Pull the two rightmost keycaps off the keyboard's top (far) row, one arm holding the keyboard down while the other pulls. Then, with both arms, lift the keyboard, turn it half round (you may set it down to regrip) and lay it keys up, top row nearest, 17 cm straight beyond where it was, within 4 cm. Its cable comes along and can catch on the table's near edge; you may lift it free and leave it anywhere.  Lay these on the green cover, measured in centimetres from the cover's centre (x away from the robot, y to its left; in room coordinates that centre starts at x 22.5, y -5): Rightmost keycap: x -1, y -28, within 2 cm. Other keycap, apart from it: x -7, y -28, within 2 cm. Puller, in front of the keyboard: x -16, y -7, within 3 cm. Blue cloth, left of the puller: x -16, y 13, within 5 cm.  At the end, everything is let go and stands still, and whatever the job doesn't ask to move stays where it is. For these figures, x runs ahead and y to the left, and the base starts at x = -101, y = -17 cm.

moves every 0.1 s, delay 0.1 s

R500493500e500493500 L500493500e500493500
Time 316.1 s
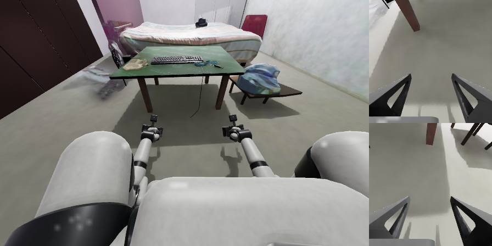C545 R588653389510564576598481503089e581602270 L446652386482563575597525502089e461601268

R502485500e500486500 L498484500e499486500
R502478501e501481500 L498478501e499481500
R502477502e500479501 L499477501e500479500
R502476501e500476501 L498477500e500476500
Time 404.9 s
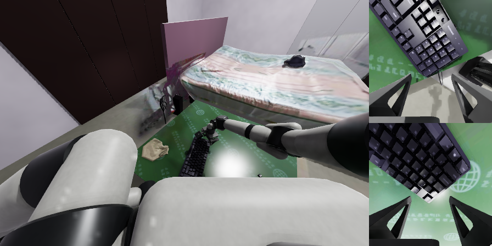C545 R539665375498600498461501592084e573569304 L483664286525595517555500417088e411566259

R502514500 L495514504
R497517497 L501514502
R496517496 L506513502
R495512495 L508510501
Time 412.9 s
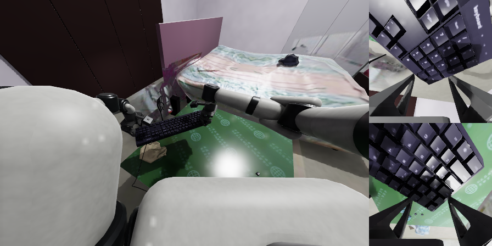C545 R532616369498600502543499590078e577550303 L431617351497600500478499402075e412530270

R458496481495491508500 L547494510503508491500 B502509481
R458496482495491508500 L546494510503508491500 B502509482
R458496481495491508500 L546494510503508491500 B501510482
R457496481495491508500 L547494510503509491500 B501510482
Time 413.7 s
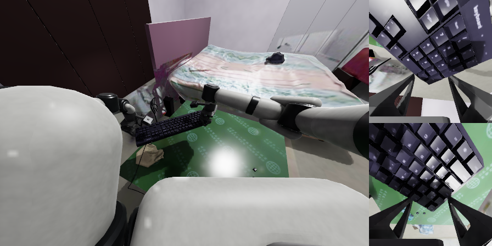C545 R532617371498600502543499590078e578551305 L432617353497600500478499402075e412531272

R458496481495491508500 L547494510503509491500 B501509481
R457496481495491508500 L547494510503508491500 B501509482
R457496481495491508500 L547494510503508491500 B501509482
R458496481495491508500 L547494510503508491500 B501510482
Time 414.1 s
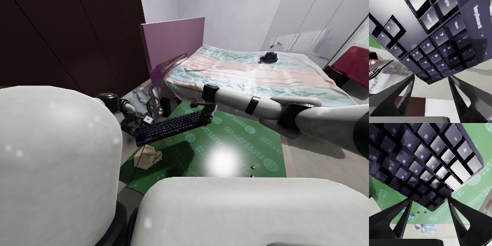C545 R534618370498600502543499590078e579551304 L433618352497600500478499403075e414531271

R458496481495491508500 L547494510503508491500 B502510481
R457496481495491508500 L546494510503508491500 B502510481
R457496481495491508500 L546494510503508491500 B502509481
R458497481495491508500 L547494510503509491500 B501509481
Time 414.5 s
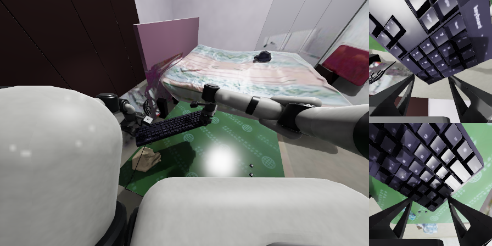C545 R533616371498600502543499590078e579550305 L433616353497600500478499402074e413530272

R458497481495491508500 L547494510503509491500 B501509481
R458496481495491508500 L547494510503508491500 B501509481
R458496482495491508500 L547494510503508491500 B501509482
R458496481495491508500 L547494510503509491500 B501509482
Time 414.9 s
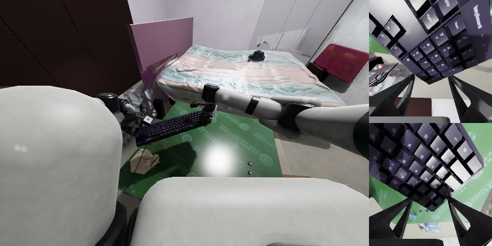C545 R531615367498600502543499590078e577549301 L431616349497600500478499402074e412529268

R458496481495491508500 L547494510503509491500 B501510482
R458496481495491508500 L546494510503508491500 B502510481
R457496481495491508500 L547494510503508491500 B502510481
R458496481495491508500 L547494510503509491500 B502509481
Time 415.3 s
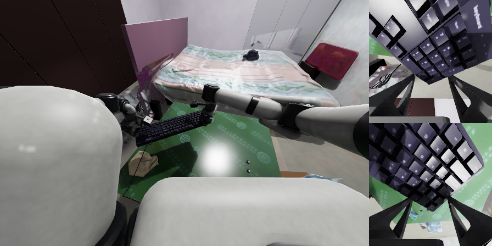C545 R534619369498600502544499590078e579552303 L433619352497600500477499403074e413533270

R458496481495491508500 L546494510503508491500 B501509481
R457496481495491508500 L547494510503508491500 B501509481
R458496481495491508500 L547494510503509491500 B501509482
R458496481495491508500 L547494510503509491500 B501509482
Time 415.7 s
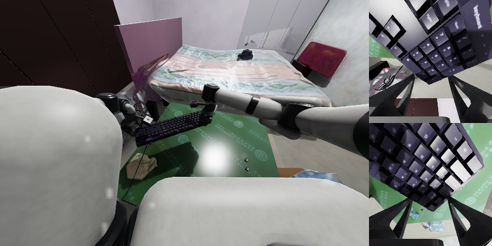C545 R533619369498600502543499590078e579552303 L433619351497600500478499402074e414533270

R458496481495491508500 L546494510503508491500 B501509482
R458497481495491508500 L547494510503508491500 B501509481
R457496481495491508500 L547494510503509491500 B501510481
R457496481495491508500 L546494510503508491500 B501510481
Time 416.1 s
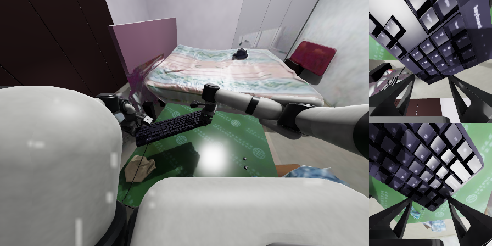C545 R534617371498600502545499589078e579551304 L434618355497600500476499403074e413531274

R458496481495491508500 L546494510503508491500 B502510481
R458496481495491508500 L546493510503509491500 B502509481
R458496481495491508500 L547494510503508491500 B502509481
R458496481495491508500 L547494510503508491500 B502509481
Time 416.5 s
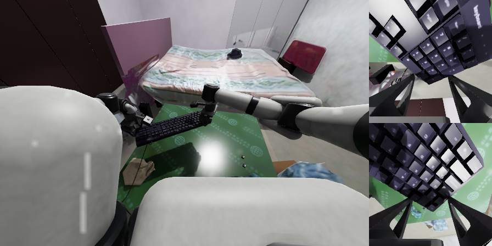C545 R536618370498600502544499590078e581552303 L436619352497600500477499403074e415532271

R457496481495491508500 L547494510503508491500 B502509481
R458496481495491508500 L547494510503509491500 B502509481
R458496481495491508500 L547494510503509491500 B502509482
R458497481495491508500 L547494510503508491500 B502509482
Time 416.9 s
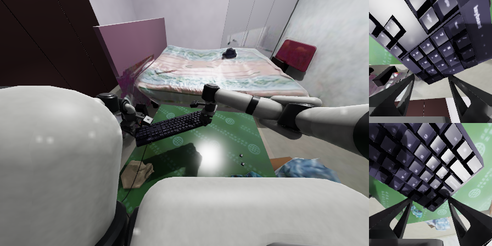C545 R531617372498600502541499591078e578551307 L431618352497600499480499402074e413531271

R457496481495491508500 L546493510503508491500 B502509482
R458496481495491508500 L546493510503508491500 B502509481
R458496481495491508500 L547494510503509491500 B502509481
R458496481495491508500 L547494510503508491500 B502509481
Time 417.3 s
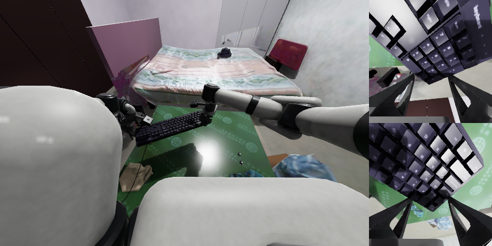C545 R531617372498600502541499591078e578551307 L431618352497600499480499402074e413531271

R458496481495491508500 L546493510503508491500 B502509481
R458496481495491508500 L546493510503509491500 B503509481
R458496481495491508500 L547494510503509491500 B503509481
R458496481495491508500 L546494510503508491500 B503509481
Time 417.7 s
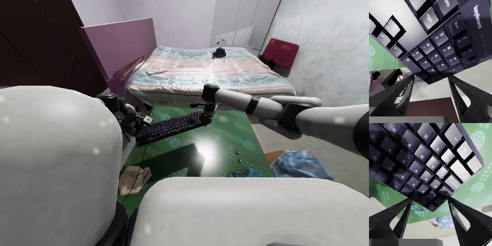C546 R534621367498600502544499590078e579555300 L433622349497600500478499403074e413535268

R458496481495491508500 L546493510503508491500 B503509482
R458496481495491508500 L547494510503508491500 B503509482
R458496481495491508500 L547494510503509491500 B503509482
R458496481495491508500 L546494510503508491500 B503509481
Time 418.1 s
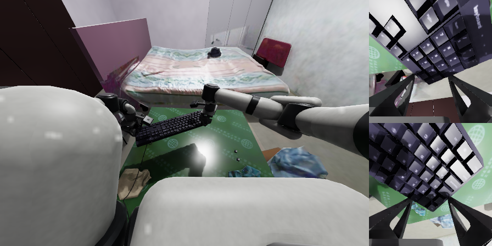C545 R533617369498600502544499590078e578551302 L433618351497600500477499403074e413531270

R458496481495491508500 L546493510503508491500 B503509481
R458496481495491508500 L547493510503508491500 B503509481
R458496481495491508500 L547494510503508491500 B503509481
R457496481495491508500 L546493510503508491500 B502509482
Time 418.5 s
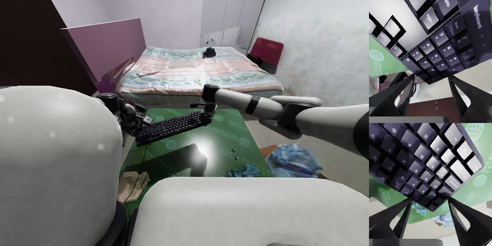C545 R533616369498600502543499590078e578549303 L432616351497600499478499402074e413530270

R458496481495491508500 L547494510503509491500 B502509482
R458496481495491508500 L547493510503509491500 B502509481
R458497481495491508500 L546493510503508491500 B503509481
R458497481495491508500 L546494510503508491500 B503509481
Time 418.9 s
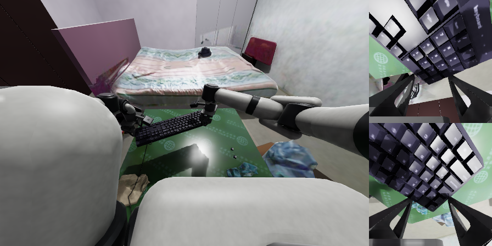C545 R532617369498600502542499591078e579550304 L433617349497600499480499402074e414531268

R458496481495491508500 L547494510503508491500 B503509481
R458496481495491508500 L547494510503508491500 B503509481
R458496481495491508500 L547493510503509491500 B503509481
R458496481495491508500 L547494510503509491500 B503509481
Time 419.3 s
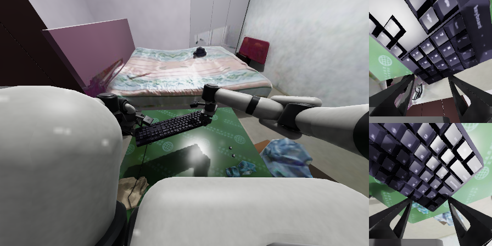C544 R531615370498600502542499591078e577549305 L431616351497600499479499402074e412529270

R458496481495491508500 L547494510503508491500 B503509482
R458496481495491508500 L547493510503508491500 B502509482
R458496481495491508500 L546494510503508491500 B502509482
R458496481495491508500 L547494510503508491500 B502509481
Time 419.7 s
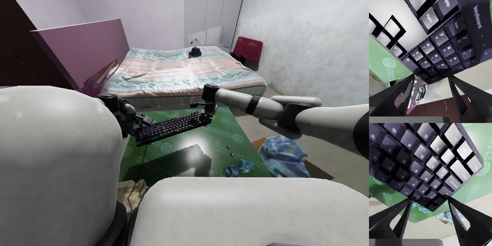C545 R531618373498600502543499590078e576551307 L431618355497600500478499403074e411532274

R458496481495491508500 L547494510503509491500 B503509481
R458496481495491508500 L547494510503509491500 B503510481
R458496481495491508500 L546493510503508491500 B503510481
R458496481495491508500 L547494510503508491500 B503510481
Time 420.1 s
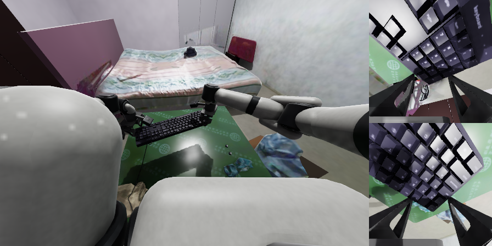C545 R531618373498600502543499590078e576551307 L431618354497600499478499402074e411532273

R458496481495491508500 L546494510503508491500 B503509482
R458496481495491508500 L546494510503509491500 B503509482
R458496481495491508500 L547493510503509491500 B502509482
R457496481495491508500 L547493510503508491500 B502509481
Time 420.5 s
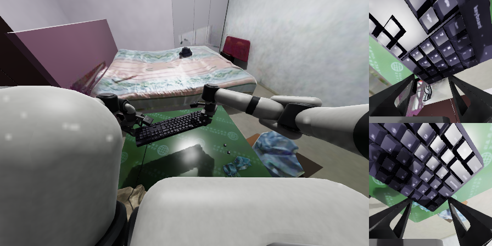C545 R533618370498600502543499590078e579552304 L433619352497600499478499402074e413532270

R458496481495491508500 L546494510503508491500 B502509481
R458496481495491508500 L547494510503508491500 B503509481
R458496481495491508500 L547493510503509491500 B503509481
R458496481495491508500 L546493510503508491500 B503509481
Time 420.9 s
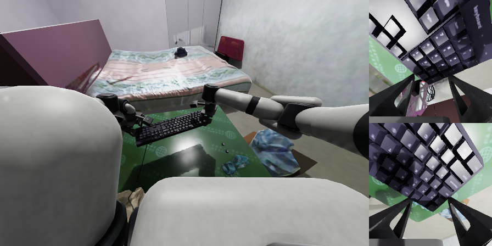C545 R533618370498600502543499590078e579552304 L433619352497600499478499402074e413532271

R458496481495491508500 L546494510503508491500 B502509482
R458496481495491508500 L546494510503508491500 B502509482
R458496481495491508500 L547493510503509491500 B502510481
R458496481495491508500 L547493510503509491500 B503510481
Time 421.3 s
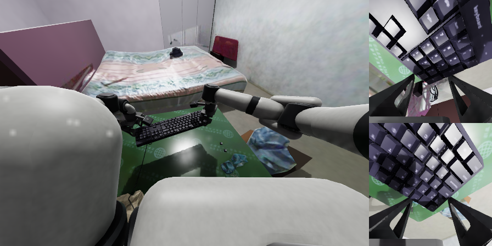C545 R532617369498600502544499590078e577551303 L431618352497600500477499403074e411531271

R458496481495491508500 L546494510503508491500 B502507487
R458496481495491508500 L546493510503508491500 B501505493
R458496481495491508500 L547493510503508491500
R458496481495491508500 L546494510503508491500
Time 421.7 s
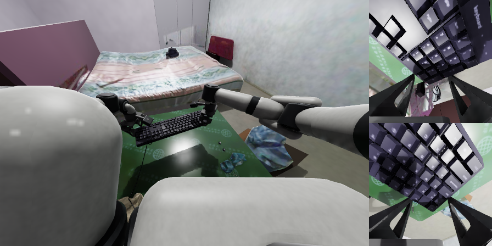C545 R531617369498600502544499590078e577551303 L431618352497600500477499403074e411531271

R458496481495491508500 L547494510503509491500
R458496481495491508500 L546493510503508491500
R458496481495491508500 L546494510503508491500
R456510482495491508500 L549508511503509491500
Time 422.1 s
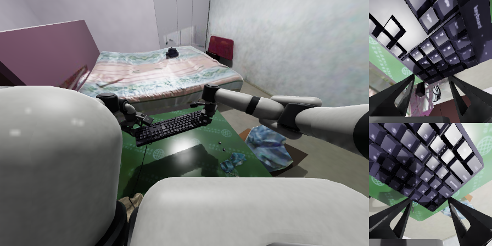C545 R532615372498600502543499590078e577549306 L432615354497600499478499402074e412530273

R455525482495491509500 L551522512503509491500
R454535481495491509500 L552531511503509490500
R453536480495491509505 L552533509503508489500
R451532483496491510500 L552530511503508490500
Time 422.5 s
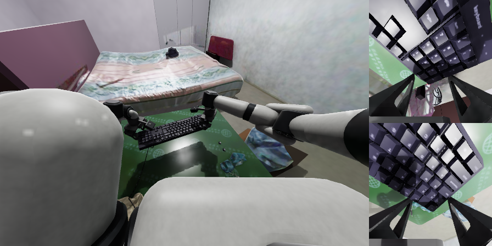C545 R533626372498600502543499590078e576555305 L432626354497600499477499403074e413535275

R450531484496491510500 L552529512503508490500
R449532484496492510500 L553529512503508489500
R448531485496492510500 L554529513504508489500
R449530486497492511500 L555528514504508489500
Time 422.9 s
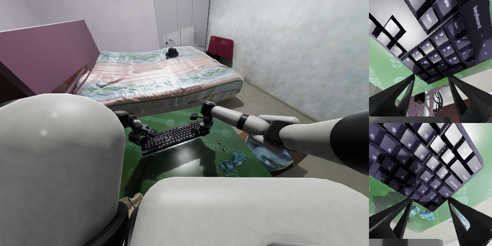C545 R533640372498600502543499590078e572563304 L432640354497600499477498403073e415544278

R449530487497493511500 L557528516504508488500
R448531487496493511500 L557529515504508488500
R448531487497493511500 L558529515504508489500
R447530488497493511500 L558529516505508488500
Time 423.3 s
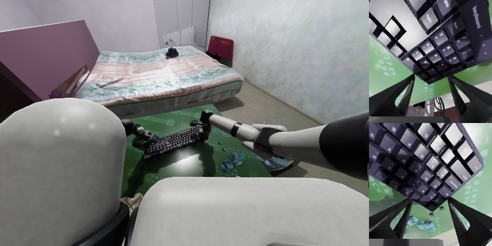C545 R533655372498600502543499590077e567570302 L432655355497600499477499403073e419553281

R447529490497494511500 L559528517505507488500
R451517492498494510500 L553518514504506489500
R456506493499495509500 L547508512503505490505
R462499496499496508514 L540500513503505492516
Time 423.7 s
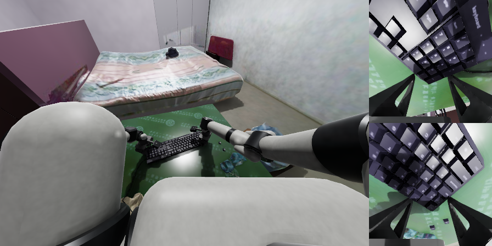C545 R533667371498600501543500590077e561574302 L433666354498600499476499403073e423561283

R469499498499497506511 L534499511503504493516
R479500497499497504506 L525500507502503494510
R488500498500498503500 L513501503501502496500
R494500499500499502500 L507501502500501498500
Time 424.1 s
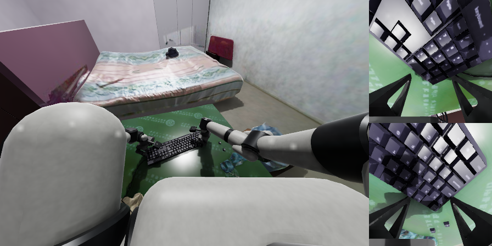C545 R532668372497600501543500590089e559574302 L434668354499600500475499403089e424563283

R501502500500500500500 L500501501500500499500
R507502500 L496500500500500500500
R509501499 L494499501
R511496498 L491495500
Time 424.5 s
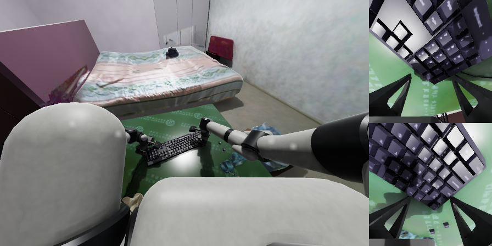C545 R532668372496600501542500591089e560574302 L434668354500600500475500403089e424562283

R513494496 L491491501
R511485495 L493481501
R509476496 L495471503
R506482499 L498478503
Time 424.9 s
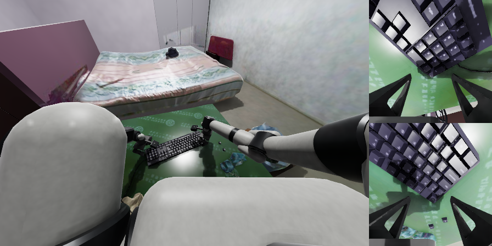C545 R534663372495600501541501591089e565573301 L431664355501600501475501403089e422560282

R506494499 L498492499
R505503495 L500501495
R505505493 L502502495
R504505493 L502502496
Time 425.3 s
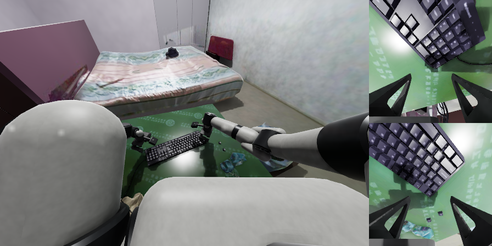C545 R534658374495600503541499591089e567571302 L430659356500600502475502403089e421557282

R503505493 L502502496
R503503495 L502501497
R501501497 L501500498
hold
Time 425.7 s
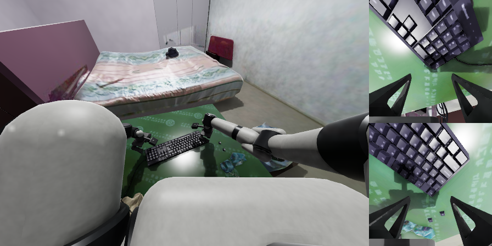C545 R535660372496600502542500591089e568572301 L430660356500600501475501403089e421557282

hold
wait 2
R505485493500500499500 L501485498
R511470486 L502471496499499499500
R520477481 L500474493500495498500
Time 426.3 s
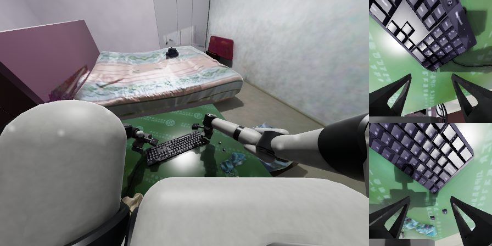C545 R535659370496600500542501591089e570572301 L432659354501600499474500403089e420556281

R529490480 L496484492502491497500
R528502474500501498500 L499495486501492496500
R526506469 L503499482501492496500
R523501471 L504498483501492496500
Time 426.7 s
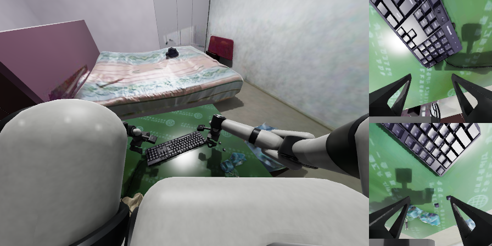C545 R544653359497600501542501591089e585570294 L433651349507600500484501401089e415549277

R524500474501501499500 L503498485501492495500
R526502473 L501498485501492495500
R524502472 L502498483501492496500
R524500474500501499500 L502498483501492496500
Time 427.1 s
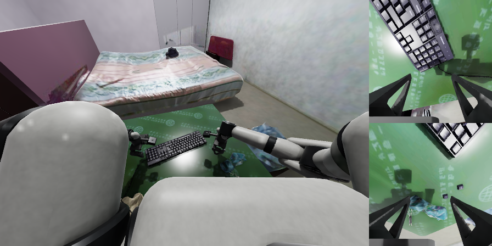C545 R552654347497600501542501591089e596570285 L436651343515599502495502400089e413545273

R525500475 L503498484501492496500
R526499475 L501498484501491496500
R525500475500501499500 L502498484501492496500
R524500475 L502498483501492496500
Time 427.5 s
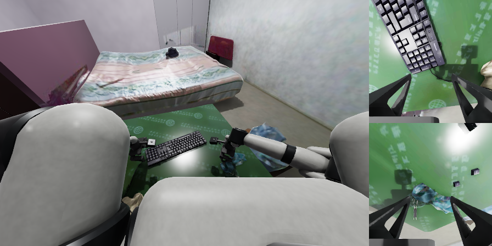C545 R561654335498600500543501590089e604568276 L439650336522597504507503400089e411542269

R523499476 L503498483501492495500
R522499476501500499500 L502498484500492495500
R523501475 L502498484500492496500
R521500475 L503497485501492496500
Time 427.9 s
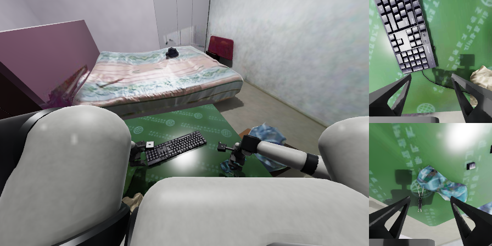C545 R570655324500600499544501590089e612564267 L440649330528596507518502402089e409538266

R521500478 L504498485501493496500
R514500486 L500499490501495498500
R511499490501500500500e506484497 L501498493501496498500
R509497493e506482498 L502497494501496498500
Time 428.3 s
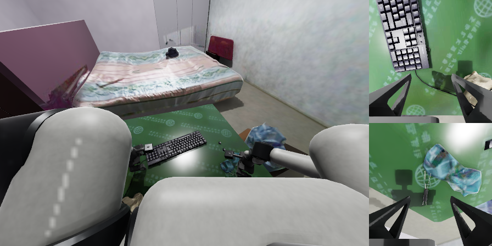C545 R577655315500600498545502589089e616560261 L442649325532594509527501404089e409536264

R511497493 L502498493501497498500
R508497495 L501499494501497498500
R503498495 L501499496501498498500
R504499497 L500499497501498499500
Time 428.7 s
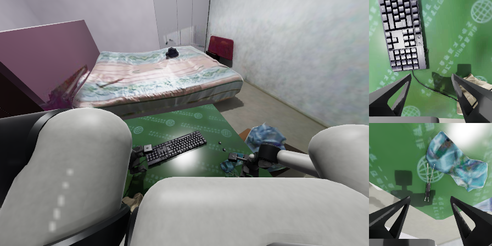C545 R580655311500600498545502589089e618554260 L443648322534593511531500405089e408534262

R504498500502500500500 L501499497
R503497500 L501499496501498499500
R503497500e501488503 L500499496
R503498501e500488504 L500499497501498499500
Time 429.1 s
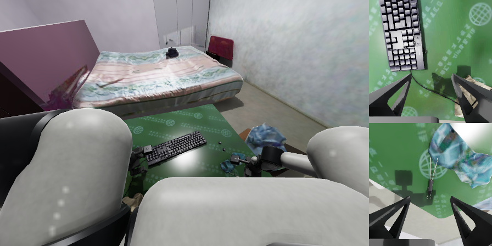C545 R582655308500600498545502589089e619552259 L443648321536593512533500406089e408534262

R503497504
R502496508
R500497507
R499497506
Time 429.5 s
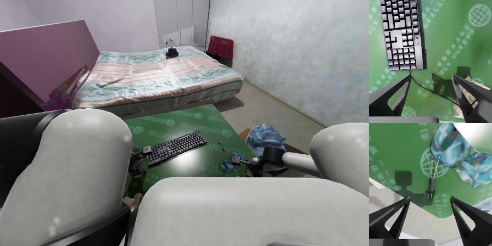C545 R583655307500600498545502589089e619549259 L443648320536592513534499406089e408533261

R499497506
R500498504
R500499502
hold
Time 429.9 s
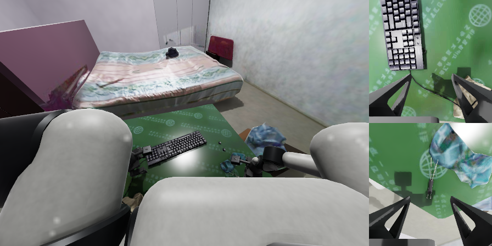C545 R582655308500600499545501589089e619549259 L443648320536592514535500406089e408533261

hold
R501506500500503500475
R502513500500506500475
R504517500500507499462
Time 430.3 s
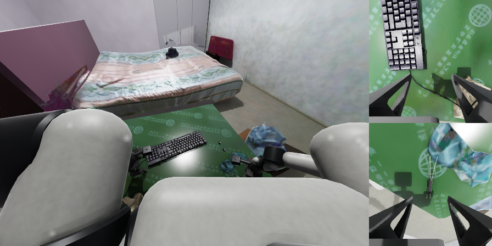C545 R584656308501600500547500588069e619550259 L443648320536592514535500406089e408533261

R498518497500507501476
R499518497499506500477
R500517498499504500491
R498511499500502500495
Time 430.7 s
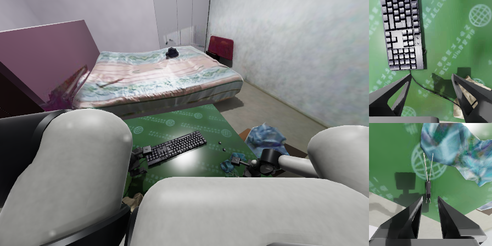C545 R585663307500600500554500584030e618555259 L443648320536592514535500406089e408533261

R499509500
R500509501
R500509501
R498508502
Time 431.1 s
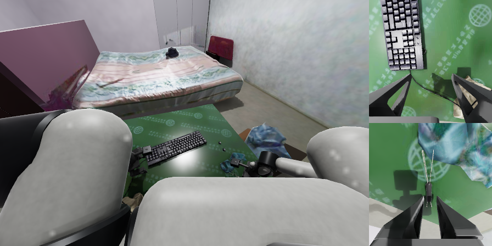C545 R585667307501600499556500583028e617559259 L443648320536592514535500406089e408533261

R498508502
R498508501
R498506501
R497504501
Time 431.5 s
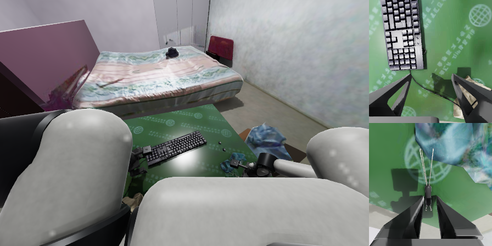C545 R585669307501600500556500583028e616561259 L443648320536592514535500406089e408533261

R497502502500500501472
R498502501500500501472
R499501500500500500486
R498501499500500500488
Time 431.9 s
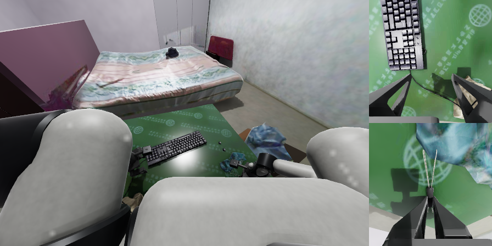C545 R585670307501600500556500583012e616561259 L443648320536592514535500406089e408533261

R499501499500500500488
R498501499500500500488
R498501499
R498501499
R498501499
R498501499
R498501499
R499501499
R498501499
R498501499
R503496496
R508491493
R505473494
